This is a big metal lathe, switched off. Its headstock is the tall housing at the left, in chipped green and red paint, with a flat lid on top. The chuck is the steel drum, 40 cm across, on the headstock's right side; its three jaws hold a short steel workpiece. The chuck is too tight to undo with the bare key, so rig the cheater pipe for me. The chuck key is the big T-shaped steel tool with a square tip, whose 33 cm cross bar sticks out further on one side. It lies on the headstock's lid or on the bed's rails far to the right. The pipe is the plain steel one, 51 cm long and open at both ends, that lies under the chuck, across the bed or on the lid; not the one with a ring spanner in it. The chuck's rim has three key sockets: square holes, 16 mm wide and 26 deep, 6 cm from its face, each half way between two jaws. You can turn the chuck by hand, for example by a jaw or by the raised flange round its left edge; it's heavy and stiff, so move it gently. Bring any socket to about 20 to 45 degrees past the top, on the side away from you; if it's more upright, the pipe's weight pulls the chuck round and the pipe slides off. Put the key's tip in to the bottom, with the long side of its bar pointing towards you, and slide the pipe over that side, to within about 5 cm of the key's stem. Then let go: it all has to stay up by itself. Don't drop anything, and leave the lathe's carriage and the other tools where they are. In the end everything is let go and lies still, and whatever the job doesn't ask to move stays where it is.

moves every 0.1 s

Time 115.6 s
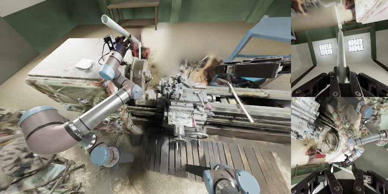C556 R551547309437550560422468446060 L467567419529484594405484526030

L501525503507500499490
L501522503506500500490
L501521502506500500490
L501520501506500500490
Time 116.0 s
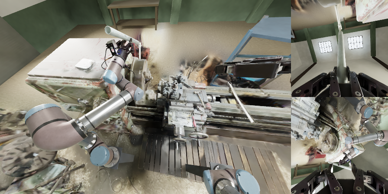C556 R551547309437550560422468446060 L468573420529479593405483526030

L501520500506500499490
L501519500506500499490
L501518500506500499490
L501517500505500499490
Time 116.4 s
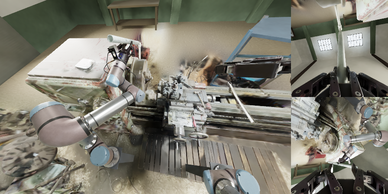C556 R551547309437550560422468446060 L468577420529474592405482525030

L501515500505500499490
L501514500504500500490
L501512500504500500490
L501511500504500500490
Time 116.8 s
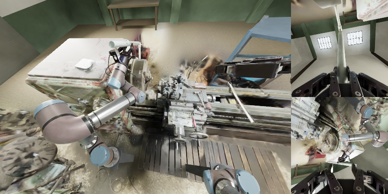C556 R551547309437550560422468446060 L468580420529470591405482524030

L501510500503500500490
L500509500
L500508500502500500490
L500508500502500500490
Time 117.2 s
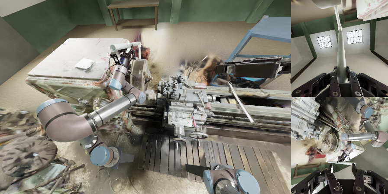C556 R551547309437550560422468446060 L468582420529468590405481523030

L501507500
L501507500502500500490
L501506500
L501506500502500500490
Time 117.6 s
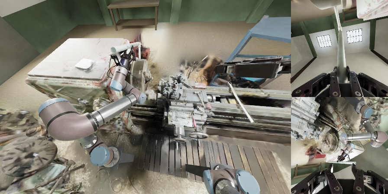C556 R551547309437550560422468446060 L468584419528466590405481523030

L501505500
L501505500502500500490
L500505500
L500505500
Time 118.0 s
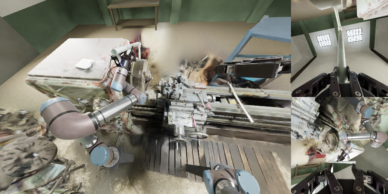C556 R551547309437550560422468446060 L468585419528465589405481523030

L500505500502500499490
L501505500
L501505500
L501505500
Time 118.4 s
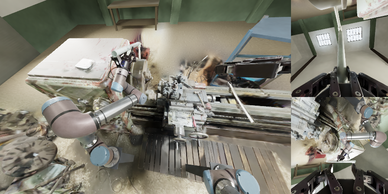C556 R551547309437550560422468446060 L468586419528463589404481522030

L501504500
L501504500
L501503500
L501502500
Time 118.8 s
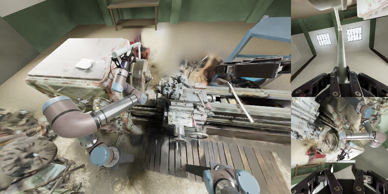C556 R551547309437550560422468446060 L468586419528463589404481522030

hold
hold
hold
L501501501501500500539
L501501501501500500539
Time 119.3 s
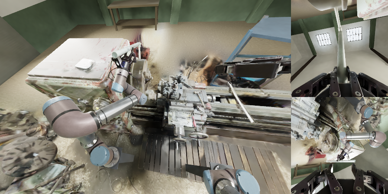C556 R551547309437550560422468446060 L468587419528463589404481522030

L500500500501500500539
L500499500500500500539
L500499500500500500531
L500500501500500500515
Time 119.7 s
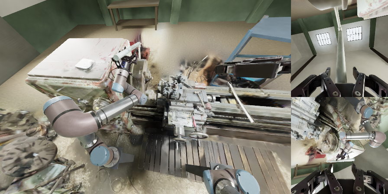C556 R551547309437550560422468446060 L468587419528462588404481522069

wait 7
L499503495
L498507490
L498510485
L498509483
